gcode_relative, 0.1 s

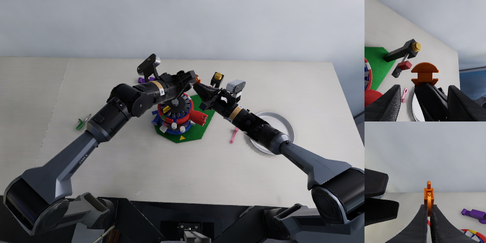R 368 -7 305, 63 78 -1, 63 -52 -57, 3. L 353 34 343, 62 -54 -57, 5 -70 71, 48. Camera -17 24 871, 42 2 -91, 5 -100 0

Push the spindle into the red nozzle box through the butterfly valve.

T1 G91 G1 X0.0 Y0.0 Z0.0 A0.0 B0.0 C0.0 S0.0
T2 G91 G1 X0.0 Y0.0 Z0.0 A0.3 B-0.3 C0.0 S47.7
